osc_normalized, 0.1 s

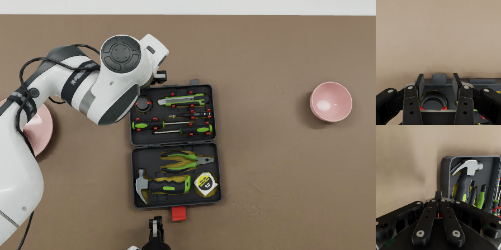R 308 71 49, 50 3 -87, 86 5 50, 0. L 701 115 56, 17 1 -99, 6 -100 0, 47. Camera 439 7 869, 16 -2 -99, -1 -100 2

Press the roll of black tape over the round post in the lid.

[0.019, 0.000, -0.018, 0.000, 0.000, 0.000, 1.00, 0.006, 0.001, -0.037, 0.000, 0.000, 0.000, -0.06]
